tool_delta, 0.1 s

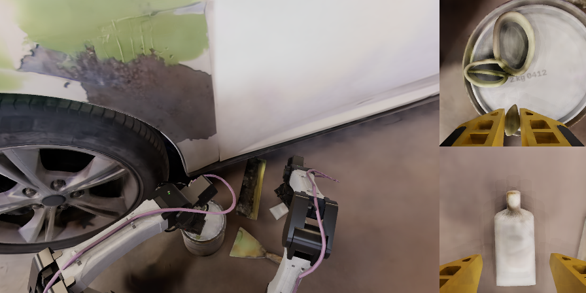R 302 829 413, 16 98 6, 46 -2 -89, 62. L -66 688 276, 7 97 24, 94 1 -33, 13. Camera 872, 2 76 65, 100 -3 0

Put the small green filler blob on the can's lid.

R505499528501500499499 L497501517500499500493
